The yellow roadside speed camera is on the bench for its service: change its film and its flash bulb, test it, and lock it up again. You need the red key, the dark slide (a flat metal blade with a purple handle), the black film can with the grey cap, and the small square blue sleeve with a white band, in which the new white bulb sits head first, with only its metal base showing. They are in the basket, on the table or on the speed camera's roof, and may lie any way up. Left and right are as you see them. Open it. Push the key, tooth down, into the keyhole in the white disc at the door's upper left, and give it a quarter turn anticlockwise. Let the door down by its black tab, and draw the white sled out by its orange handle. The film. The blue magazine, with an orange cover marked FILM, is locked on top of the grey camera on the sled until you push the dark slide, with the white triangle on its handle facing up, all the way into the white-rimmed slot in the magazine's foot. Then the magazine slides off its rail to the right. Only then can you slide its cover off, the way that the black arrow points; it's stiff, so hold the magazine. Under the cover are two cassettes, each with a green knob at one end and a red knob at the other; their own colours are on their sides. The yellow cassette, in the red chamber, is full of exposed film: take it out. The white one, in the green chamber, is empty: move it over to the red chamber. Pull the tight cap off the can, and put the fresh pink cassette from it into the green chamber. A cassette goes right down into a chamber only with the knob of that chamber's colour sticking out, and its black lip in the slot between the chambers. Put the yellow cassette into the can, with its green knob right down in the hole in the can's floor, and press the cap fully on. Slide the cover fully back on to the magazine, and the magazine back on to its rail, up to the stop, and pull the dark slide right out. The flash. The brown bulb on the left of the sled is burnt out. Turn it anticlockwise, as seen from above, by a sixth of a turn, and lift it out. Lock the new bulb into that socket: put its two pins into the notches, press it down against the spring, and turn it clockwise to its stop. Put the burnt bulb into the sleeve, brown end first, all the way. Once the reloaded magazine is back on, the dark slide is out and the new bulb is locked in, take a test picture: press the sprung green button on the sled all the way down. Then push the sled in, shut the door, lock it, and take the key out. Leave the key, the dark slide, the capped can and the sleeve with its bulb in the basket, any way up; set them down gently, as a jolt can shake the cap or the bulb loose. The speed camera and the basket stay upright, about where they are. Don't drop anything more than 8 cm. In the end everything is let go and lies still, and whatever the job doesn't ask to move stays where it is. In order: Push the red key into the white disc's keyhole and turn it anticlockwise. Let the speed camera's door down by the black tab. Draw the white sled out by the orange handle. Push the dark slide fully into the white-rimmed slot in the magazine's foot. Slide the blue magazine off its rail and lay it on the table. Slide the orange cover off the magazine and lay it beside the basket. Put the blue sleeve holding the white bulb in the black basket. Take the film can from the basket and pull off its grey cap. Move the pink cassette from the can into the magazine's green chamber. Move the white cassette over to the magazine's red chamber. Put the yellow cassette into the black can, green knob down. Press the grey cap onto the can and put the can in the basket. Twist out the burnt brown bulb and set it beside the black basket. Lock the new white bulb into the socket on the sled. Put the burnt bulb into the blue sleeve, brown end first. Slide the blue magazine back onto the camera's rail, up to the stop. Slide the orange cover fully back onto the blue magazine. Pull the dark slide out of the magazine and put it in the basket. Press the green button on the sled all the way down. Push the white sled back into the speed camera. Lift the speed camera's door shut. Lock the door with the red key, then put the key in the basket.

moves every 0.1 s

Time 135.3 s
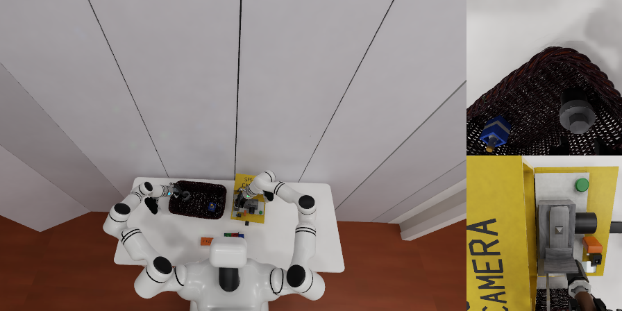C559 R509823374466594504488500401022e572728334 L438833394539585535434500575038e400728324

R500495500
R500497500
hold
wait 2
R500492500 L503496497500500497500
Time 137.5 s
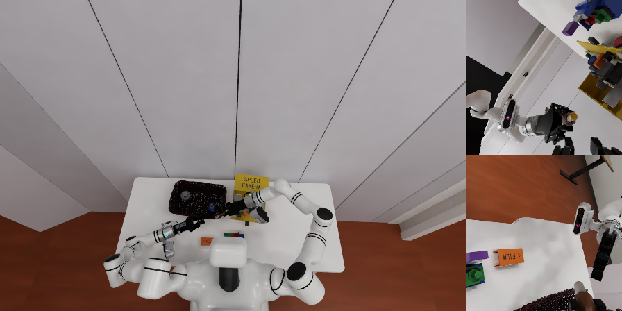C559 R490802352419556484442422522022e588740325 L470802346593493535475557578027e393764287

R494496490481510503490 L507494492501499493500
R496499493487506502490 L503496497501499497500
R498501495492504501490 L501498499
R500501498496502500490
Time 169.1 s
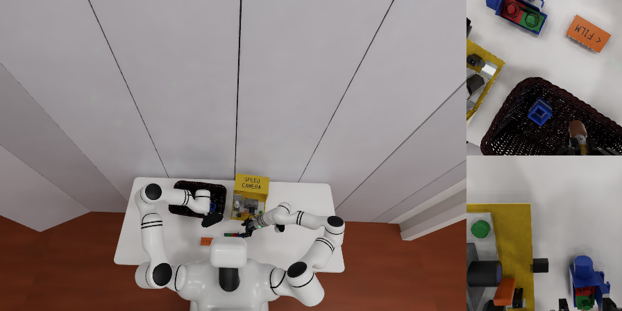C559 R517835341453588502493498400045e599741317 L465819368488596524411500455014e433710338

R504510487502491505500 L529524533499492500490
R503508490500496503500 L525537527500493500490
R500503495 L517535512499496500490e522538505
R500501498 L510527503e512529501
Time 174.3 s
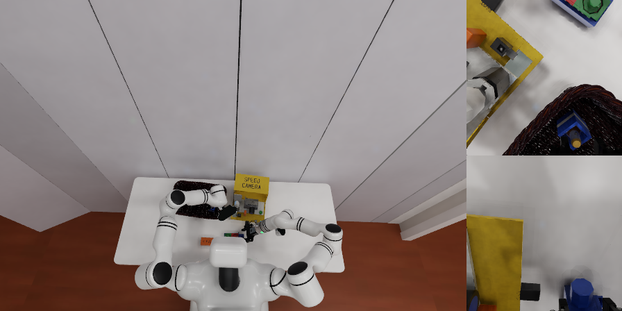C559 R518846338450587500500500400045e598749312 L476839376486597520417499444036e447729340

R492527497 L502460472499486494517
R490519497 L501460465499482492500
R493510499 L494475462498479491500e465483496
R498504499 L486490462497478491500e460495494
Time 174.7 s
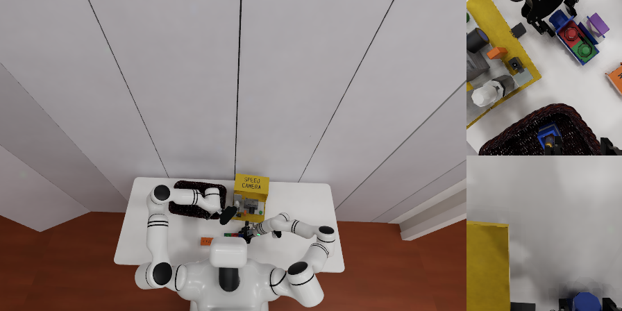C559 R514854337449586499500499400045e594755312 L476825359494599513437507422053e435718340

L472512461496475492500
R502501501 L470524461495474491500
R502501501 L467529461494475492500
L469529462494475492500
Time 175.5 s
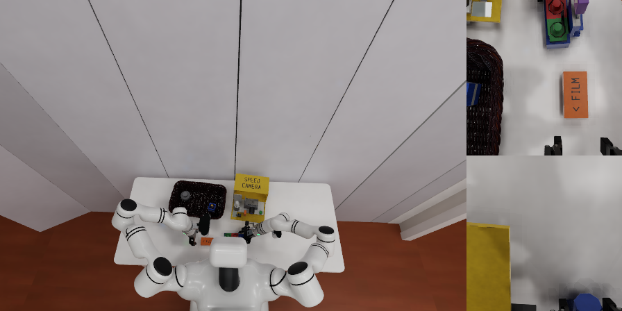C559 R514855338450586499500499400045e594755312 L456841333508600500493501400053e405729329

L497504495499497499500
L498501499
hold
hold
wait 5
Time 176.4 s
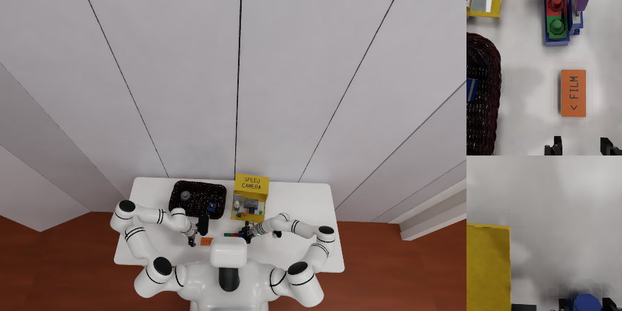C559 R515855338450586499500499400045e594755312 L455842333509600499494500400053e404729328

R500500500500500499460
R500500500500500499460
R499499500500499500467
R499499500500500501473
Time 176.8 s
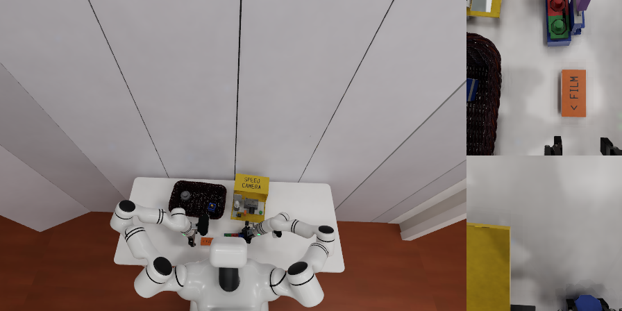C559 R515855337451587499501499400028e594755312 L455842333509600499494500400053e404729328

R499499501500501500473
R499500500500500500473
hold
hold
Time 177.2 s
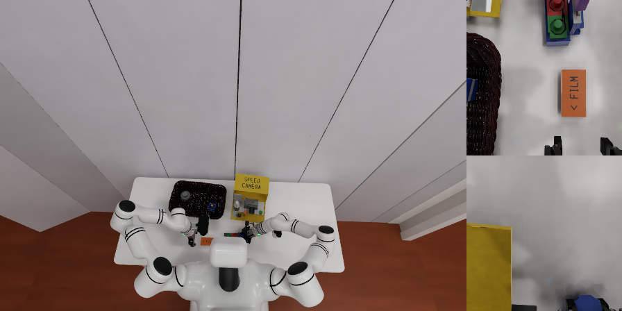C559 R515855338450587499501499400028e594755312 L455842333509600499495500400053e405730328

hold
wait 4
L511513500
L523525501500499500500
L522528497
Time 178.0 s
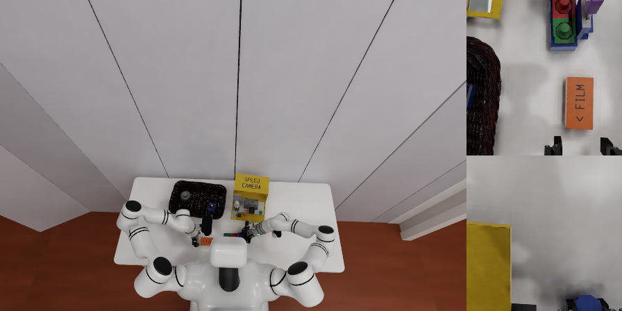C559 R515855338450587499501499400028e594755312 L460848334509600500496500400053e408735330

L514526496
L507524497
L506522497
L504513498
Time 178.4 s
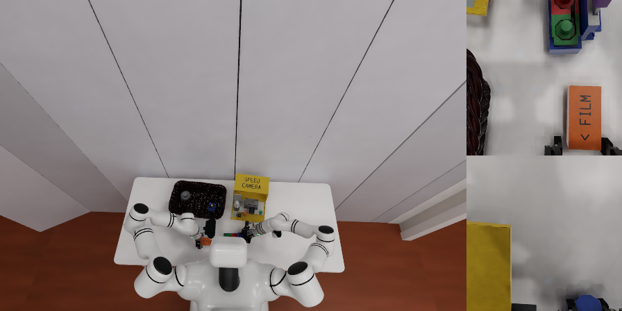C559 R515855338450587499501499400028e594755312 L462857333509600500496500400053e412743330

L502504497
hold
hold
hold
L501500499500500500460
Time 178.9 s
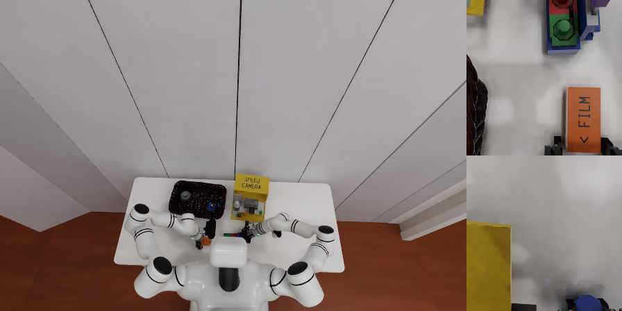C559 R515855338450587499501499400028e594755312 L463857333509600500496500400047e412743330

L500500499500500500460
L500500499500500500460
L500500500500500500462
L500500500500500500462
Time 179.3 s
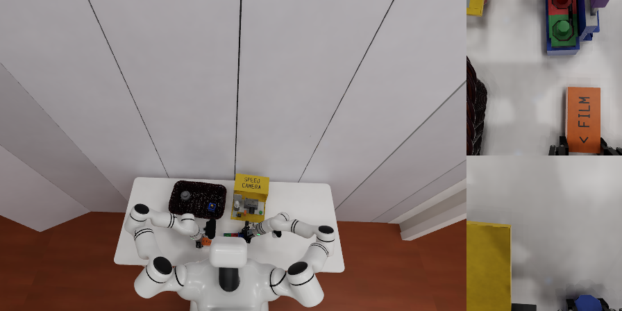C559 R515855338450587499501499400028e594755312 L463857333509600500496500400039e412743330

L500500500500500500462
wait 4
R500489500 L500494500
R500478500 L500489500
R502468502 L504477505
R503463502 L508468508500498501490
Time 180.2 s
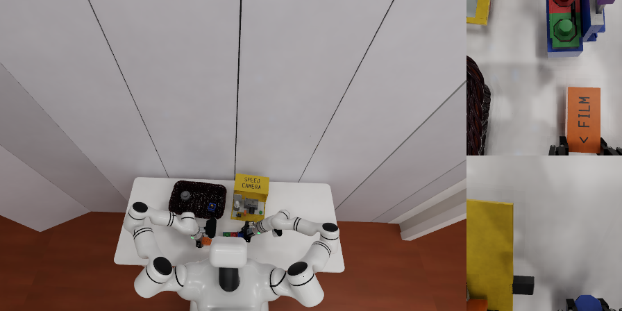C559 R514845337450586499500498400028e596750314 L464851333509600499496499400039e412739331

R503477503 L516461513501497500490
R503494503 L521459515501497500490e510479510
R503501500 L517469512
L510480507500498500490
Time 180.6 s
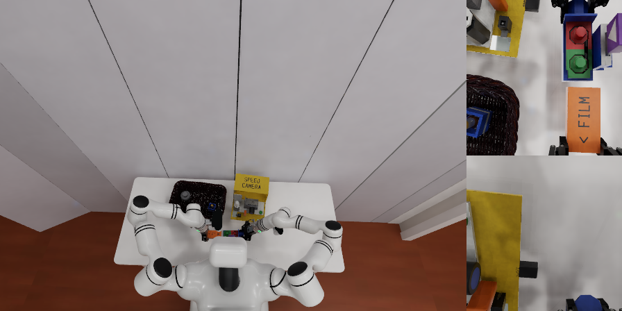C559 R514841338450587499501499400028e598746315 L471837337509600500500500400039e416732334

L503490503
L501496502
hold
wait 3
L502500501
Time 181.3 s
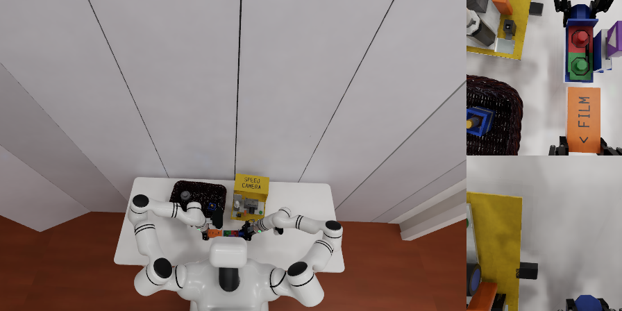C559 R514841338450587499501499400028e598746315 L472836337509600500501500400039e416731335

L504501501499500499490
L506501501
L507500500
L507500500
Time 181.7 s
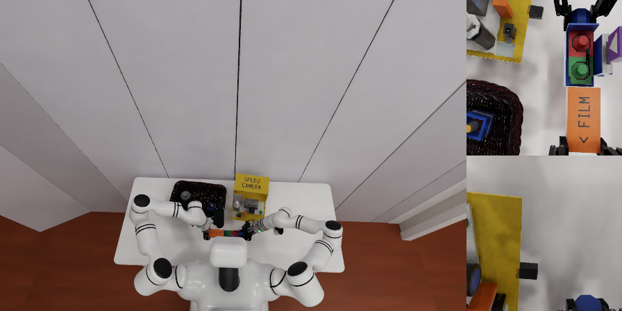C559 R515841338450587499501499400028e598746315 L474836338510599499501499400039e417731335

L506501500
L507501500
L505501501
L505501501
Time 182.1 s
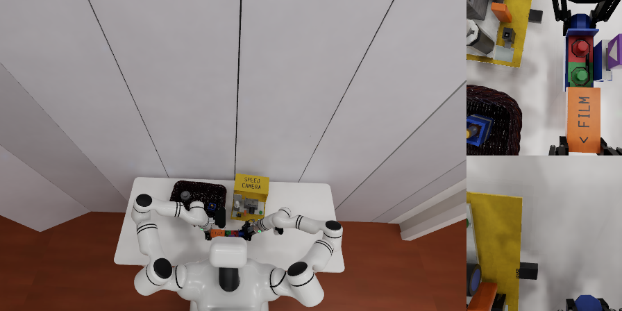C559 R515841338450587499501499400028e598746315 L476836337510599499501499400039e419732336

L506500501
L507500501
L507500501
L507500501
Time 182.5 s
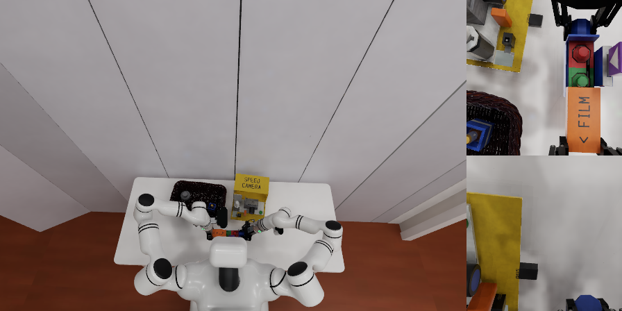C559 R515841338450587499501499400028e598746315 L478836338510600499501499400039e421732336

L507500501
L505500500
L502500500
hold
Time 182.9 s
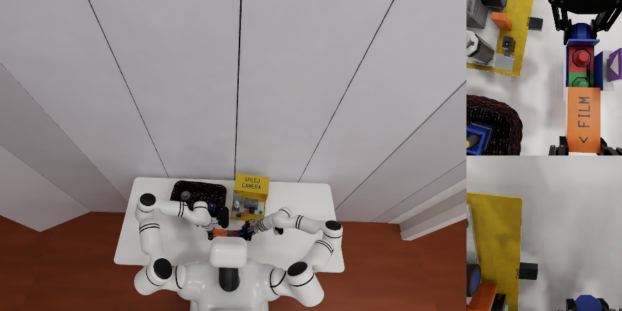C559 R515841338450587499501499400028e598746315 L479836338510599499501499400039e422733337

hold
L507500500
L512500501
L521499501
L525500501
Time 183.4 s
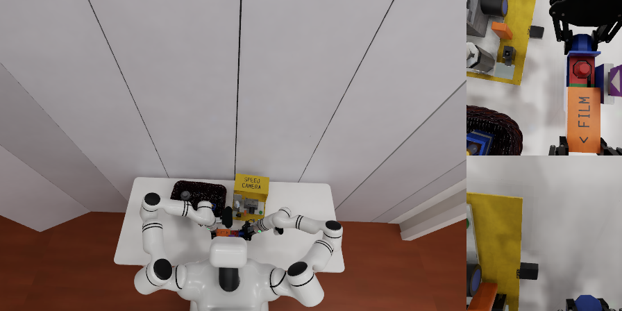C559 R515841338450587499501499400028e598746315 L483836338510600499502499400039e426733338

L526500500
L523500500
L518499500
L512499499
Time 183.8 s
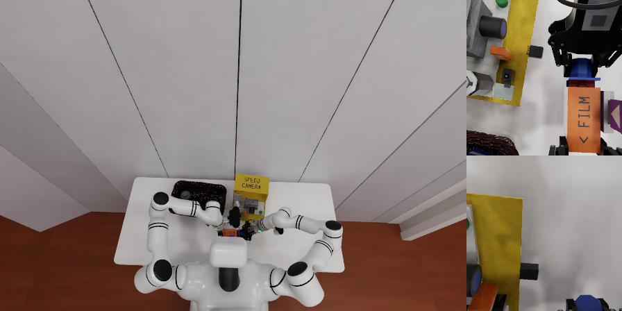C559 R515841338450587499501499400028e598746315 L491836338510600499501499400039e434735339

L509500499
L509500500
L507500500
L504499499
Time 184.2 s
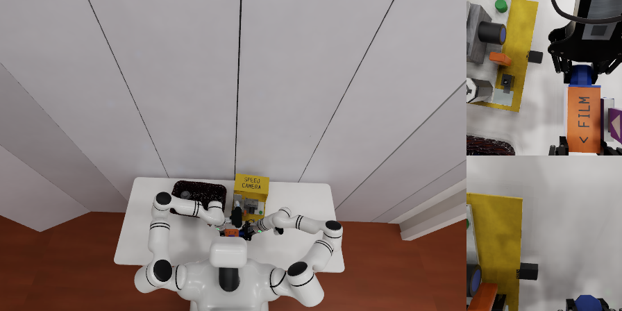C559 R515841338450587499501499400028e598746315 L493836338510600499501499400039e436735339

L501499499e497505499
L500499499e495504498
hold
hold
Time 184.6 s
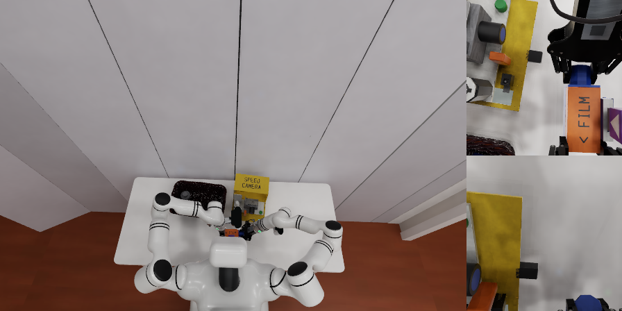C559 R514841338450587499501499400028e598746315 L493836338510600499501499400039e435736339

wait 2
L501500500500500499514
L501500500500500499514
L501500500500500500512
hold
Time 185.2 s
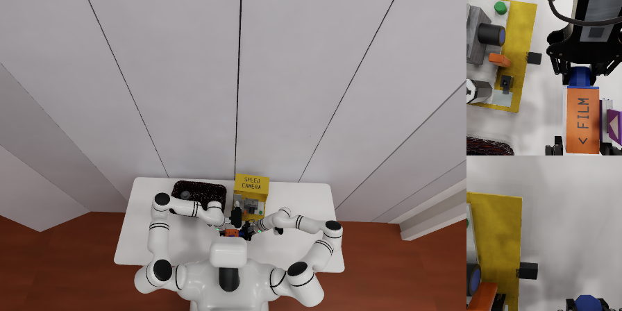C559 R514841338450587499501499400028e598746315 L493836338511599499501499400051e434736339

hold
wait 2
R508497500504500501490 L498492500
R515494501508499502490 L498484500
R533489503516500504490 L498480502
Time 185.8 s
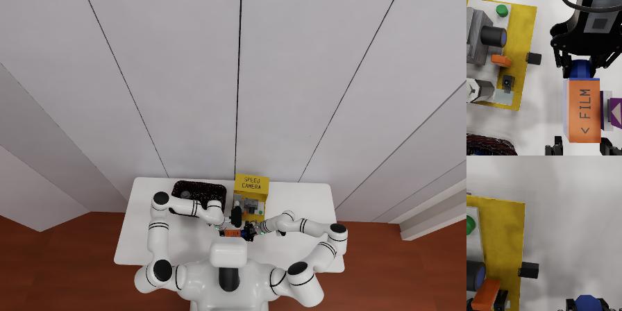C559 R518839338448585507502509400028e603745309 L493832337510599499501499400051e434734339

R545483507524500506490 L497481502501499499500
R550486510526502505490 L498488501
R545487517527503505490 L499496501
R536488521528502504490
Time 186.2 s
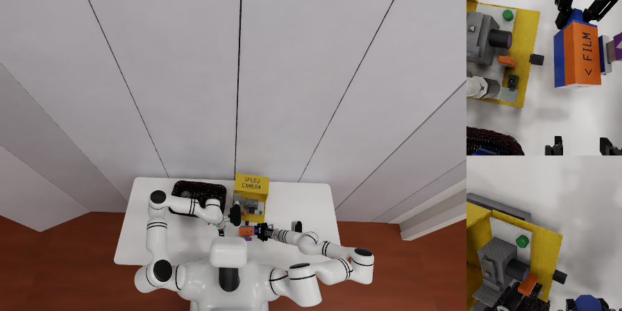C559 R535832343442572538501548412028e617740286 L492828338511599500502500400051e432731339

R533489525528503503490
R530490525528504503490
R528490524528504502490
R525489523528505501490
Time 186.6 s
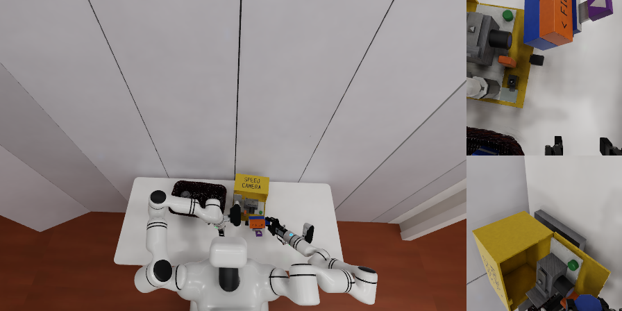C559 R547828352444553564498576436028e617744274 L493828338511599500502500400051e432731339

R525488524528505501490
R521489528528506500490
R517489531528507499490
R506492536526508500490
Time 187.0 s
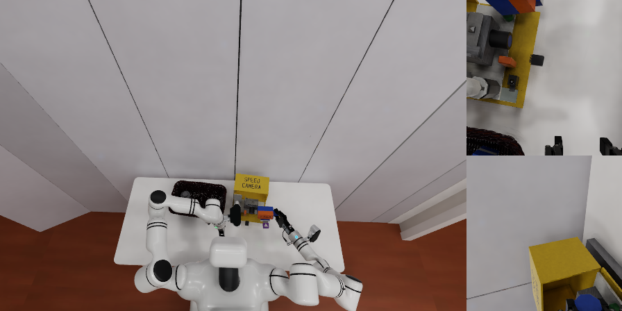C559 R560825365454521586499597476028e607761269 L493828338511599500502500400051e432731339

R500496540525509499490
R492494532519506500490
R489495520512503501490
R493496510506501501490
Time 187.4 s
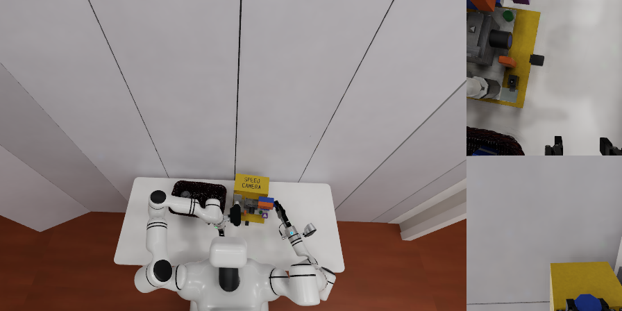C559 R560824376462501592501600499028e592775277 L493828338511599500502500400051e432731339

R496496504
R499497502
R500498501
R499498501
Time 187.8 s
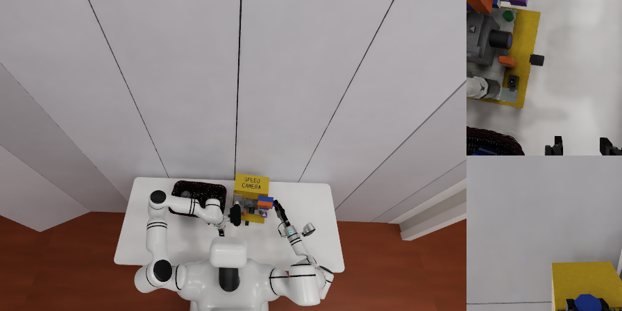C559 R560824377462501592500600500028e590775278 L493828338511599500502500400051e432731339

R499497501
R500498501
hold
hold
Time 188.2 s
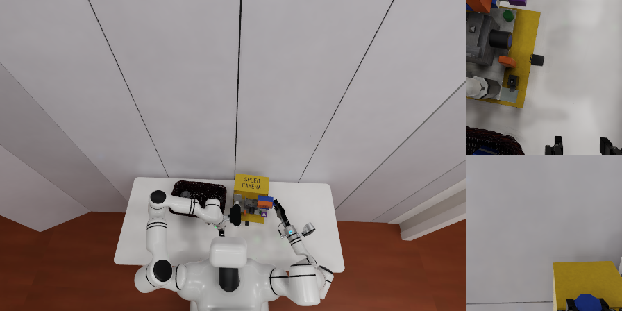C559 R559823377461500592500600500028e590775278 L493828338511599500502500400051e432731339

hold
hold
R498499500
R496499500500501500490
R495501500
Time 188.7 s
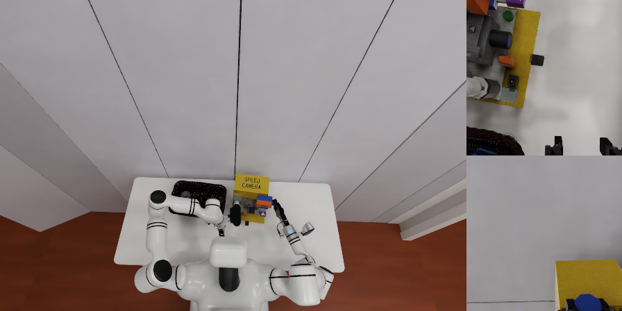C559 R558823377462499592500600501028e590775278 L493828338511599500502500400051e432731339

R496502500
R496502500
R496502499
R495502499
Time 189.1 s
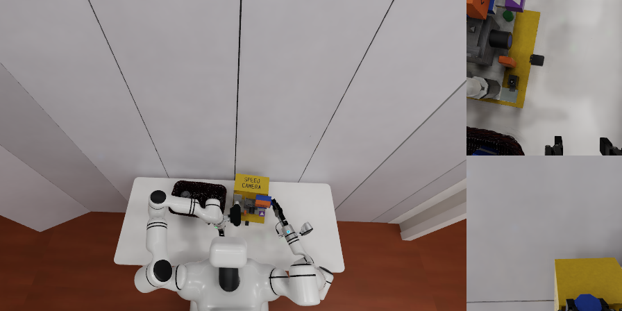C559 R557823378462500593500600500028e590776278 L493828338511599500502500400051e432731339

R496501499
R495502500
R494501500
R495501500
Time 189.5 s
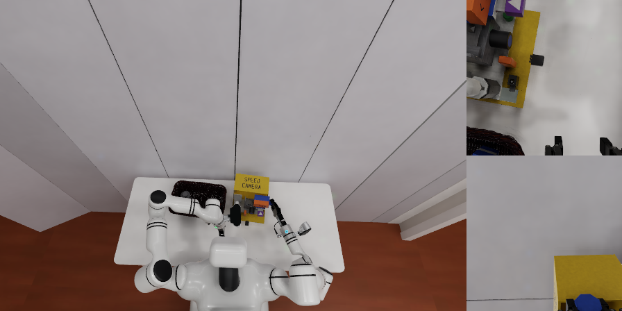C559 R555823378462500593500600500028e590776277 L493828338511599500502500400051e432731339

R498500499
hold
hold
hold
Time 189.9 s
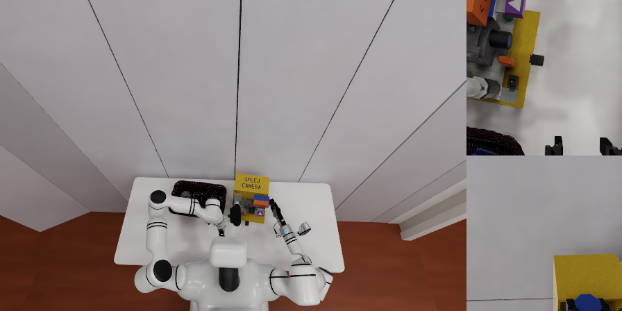C559 R554823378462500593500600500028e590776277 L493828338511599500502500400051e432731339

hold
R493500500
R486500501
R479501502
R477501502
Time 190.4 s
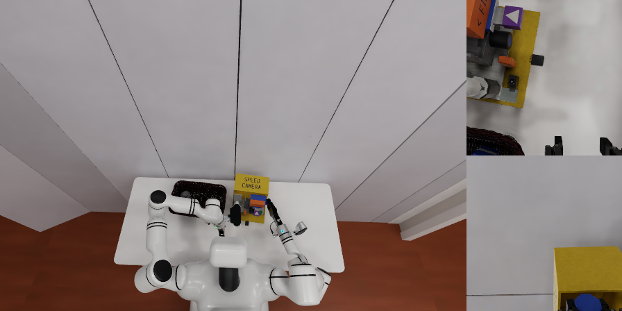C559 R549823379462500593500600500028e588777277 L493828338511599500502500400051e432731339

R482501501
R488501500
R492501501
R492501501
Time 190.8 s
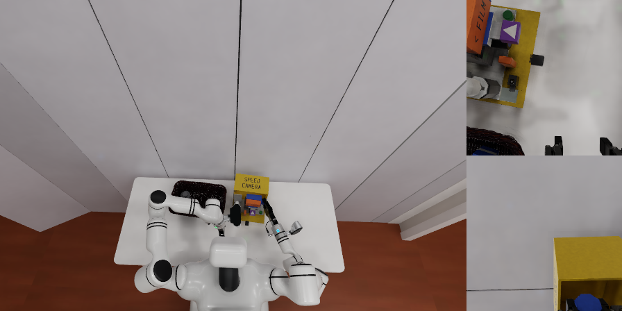C559 R544823379462500593500600500028e586778277 L493828338511599500502500400051e432731339

R496501500
R498501500
hold
R499501500
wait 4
R499500500500500499514
R499500499500500499513
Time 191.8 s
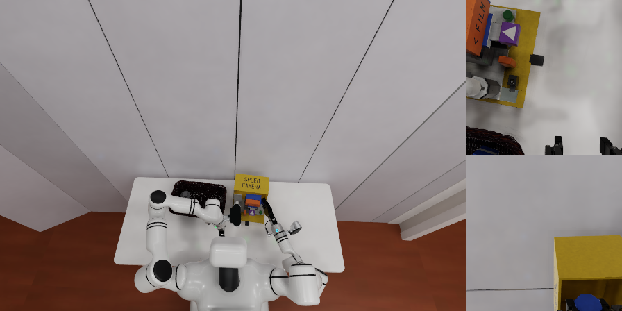C559 R544823379463499593500600500033e585778277 L493828338511599500502500400051e432731339

R500501499500500500511
R500503498
R500503499
hold
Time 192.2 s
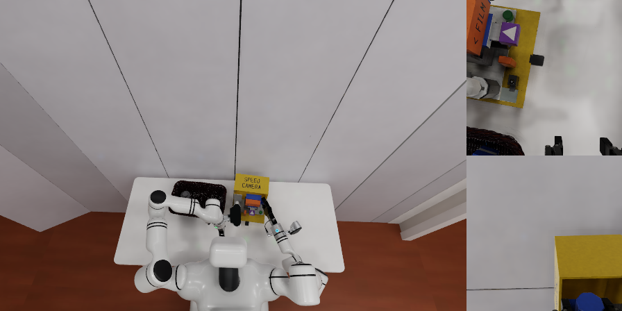C559 R543823379462499593500600501040e586778276 L493828338511599500502500400051e431731339

hold
R504501493 L485500500
R507501487 L470500501
R512501478499500499500 L476501503
R515500471498499498500 L491501503
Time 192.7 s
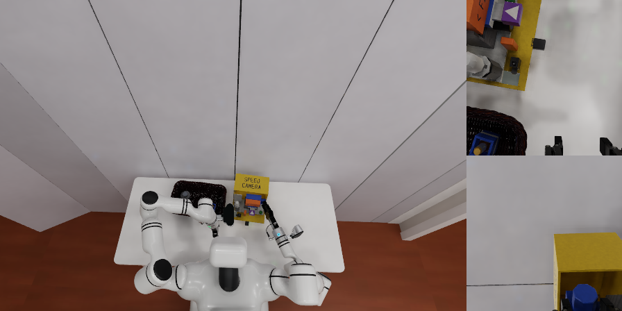C559 R545823372461500592500600500040e590775272 L485828338511599500502499400051e425730338

R516497474491496493508
R515494480484493488508
R515493483482491484505
R515496484481491482500
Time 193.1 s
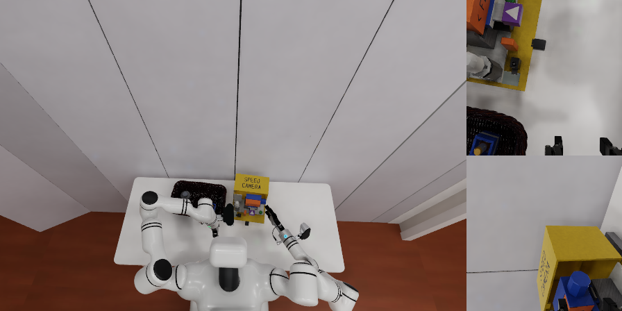C559 R548820365454526585517596479047e606761263 L485828338511599500502500400051e425730338

R508497487483490481500
R504500489484490479500
R498502492485489478500
R493503493486488478500
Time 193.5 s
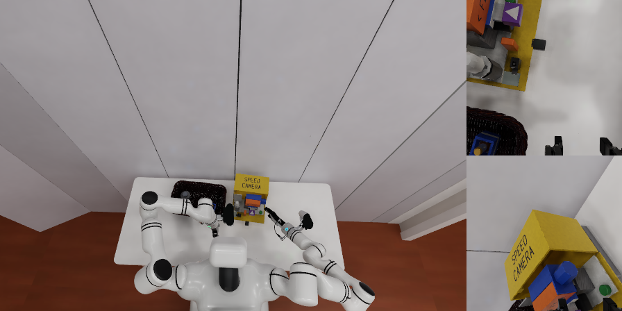C559 R548819361454555570544582464047e613751262 L485828338511599500502500400051e425730338

R491502496487486478500
R490499498488485479500e508477567
R491498500488484480500e502465577
R492497501488483480500
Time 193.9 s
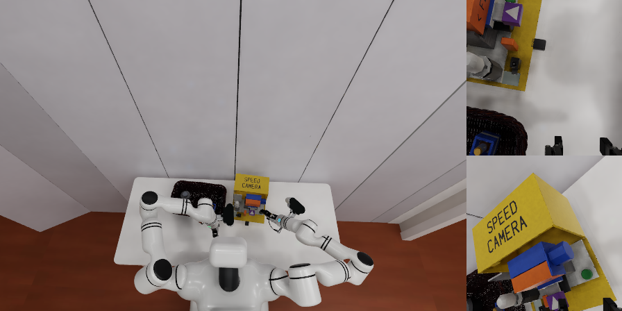C559 R544821358462580546572557461047e616744286 L485828338511599500502500400051e425730338

R491496502488483482500
R489495501487482484500
R484499504487483483500
R477502506487484483500
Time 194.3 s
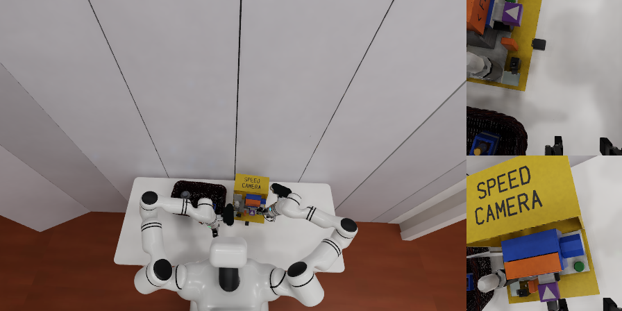C559 R541822359479596516593524474047e601733316 L485828338511599500502500400051e425730338

R466507508488486483500
R463512511489488482500
R469515506493491488500
R478516501496495493500
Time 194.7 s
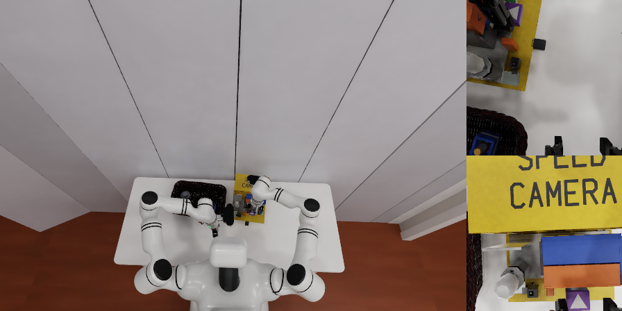C559 R531826363497600502599503485047e576733332 L485828338511599500502500400051e425730338

R493519499498498497500
R495519500
R499512500
R499504500
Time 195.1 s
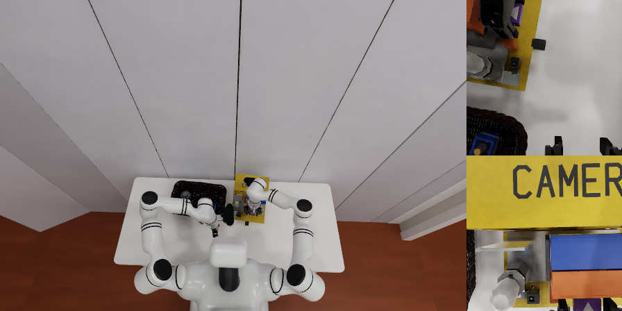C559 R529833363500600500599500487047e570737333 L485828338511599500502500400051e425730338

R499501500500500500460
R499501500500500500460
R499500501500500500465
R499500501500500500471
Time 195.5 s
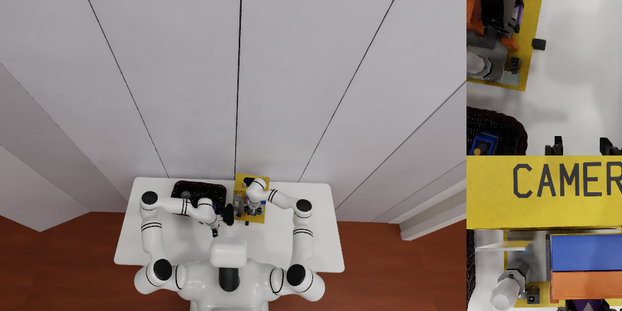C559 R529833363500600500599500487030e570737333 L485828338511599500502500400051e425730338

R499500501500500500471
R499500500500500500471
hold
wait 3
R497500499 L501499500501499497500
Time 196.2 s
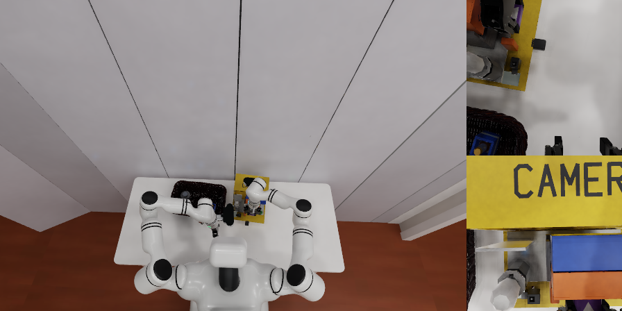C559 R529833363501600500599499487030e570737333 L485828338512599500502500400051e424730337

R495500497 L502499500502498495500
R495500489 L503497502503495488489
R495500481 L505496502505492482489
R495500473 L503496503506489478493
